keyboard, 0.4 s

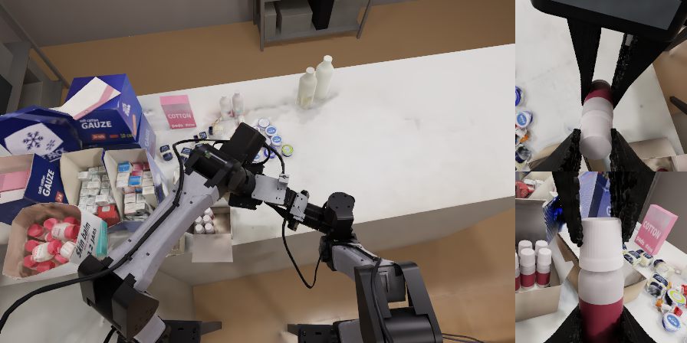R 30 730 277, -89 13 43, 39 -26 89, 21. L 4 677 272, 38 92 13, -20 22 -96, 21. Camera 878, 0 90 44, 100 0 0

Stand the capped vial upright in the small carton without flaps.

R> a1 s2 k1 q1 x10 L> a1 s2 k1 q2 x10
